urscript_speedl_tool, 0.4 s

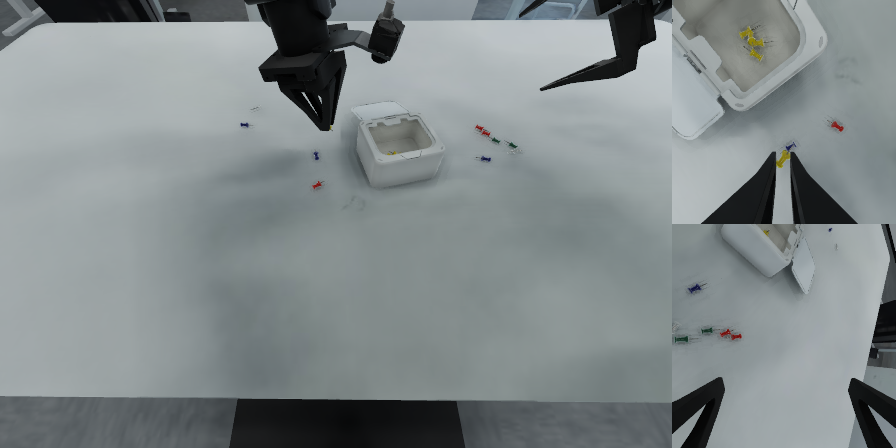R 282 177 388, -74 66 14, -46 -64 61, 99. L -17 222 298, 20 97 -10, -38 -1 -93, 11. Base. Camera 288, -1 86 51, 100 1 0

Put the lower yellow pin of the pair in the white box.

speedl(in_tool([0.000, 0.000, 0.000, 0.00, 0.00, 0.00]), a=5) # right
rq_move(0) # right
speedl(in_tool([0.133, -0.063, -0.004, 0.13, -0.01, -0.38]), a=5) # left
rq_move(255) # left
set_base([0.000, 0.000, 0.000])
